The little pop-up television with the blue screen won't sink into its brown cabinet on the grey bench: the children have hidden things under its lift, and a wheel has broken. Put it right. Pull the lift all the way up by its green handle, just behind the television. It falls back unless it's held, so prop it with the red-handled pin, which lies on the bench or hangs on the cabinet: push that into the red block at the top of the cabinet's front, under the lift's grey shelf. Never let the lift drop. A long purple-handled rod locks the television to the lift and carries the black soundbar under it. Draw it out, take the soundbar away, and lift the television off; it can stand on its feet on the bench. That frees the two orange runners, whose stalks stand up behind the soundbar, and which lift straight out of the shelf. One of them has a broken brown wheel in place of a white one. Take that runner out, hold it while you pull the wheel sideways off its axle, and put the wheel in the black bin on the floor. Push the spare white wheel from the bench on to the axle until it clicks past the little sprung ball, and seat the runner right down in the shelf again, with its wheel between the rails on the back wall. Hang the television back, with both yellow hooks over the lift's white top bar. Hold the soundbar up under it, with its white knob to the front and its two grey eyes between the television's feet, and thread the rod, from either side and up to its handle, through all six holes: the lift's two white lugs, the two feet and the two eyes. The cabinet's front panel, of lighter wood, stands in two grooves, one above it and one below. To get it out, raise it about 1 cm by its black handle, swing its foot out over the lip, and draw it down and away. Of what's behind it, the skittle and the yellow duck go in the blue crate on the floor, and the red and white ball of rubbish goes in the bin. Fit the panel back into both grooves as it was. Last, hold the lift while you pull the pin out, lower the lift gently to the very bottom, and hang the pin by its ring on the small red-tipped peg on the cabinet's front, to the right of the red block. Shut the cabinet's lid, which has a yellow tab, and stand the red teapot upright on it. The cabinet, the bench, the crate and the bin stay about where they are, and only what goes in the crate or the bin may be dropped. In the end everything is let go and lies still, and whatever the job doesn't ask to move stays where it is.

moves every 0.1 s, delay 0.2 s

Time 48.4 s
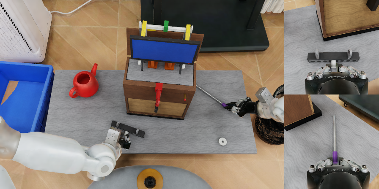C566 R589766355457583536565500576015e627631274 L478764324517582555595501468015e392644283

R512475490 L495476486
R508466493500499499500 L497468485502502496500
R496463497500496498500 L498465489503504493500
R487461501501495498500 L497472494503504494500
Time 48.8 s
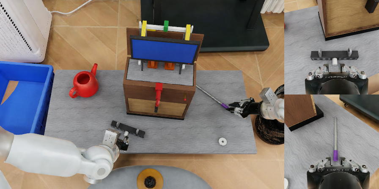C566 R592759351458584535564501577023e630627270 L476757320519581556595500468027e388640279

R488462500501496498500e511484482 L498478497503504495500e479490476
R487463498500496497500e511487481 L499482497502503495500e481493476
R486461501501496498500 L498482497502502495500
R484460502501496498500 L500481499502503496500
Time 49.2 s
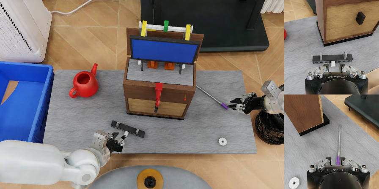C566 R587745350460586531559499581023e634619264 L474748319528577558593494463027e379634270

R487461500501496498500 L499481501503503497500
R486461500501495498500 L500481502503503497500
R488462500500496497500 L500482500502503497500
R487462501501496497500 L500481502502504498500
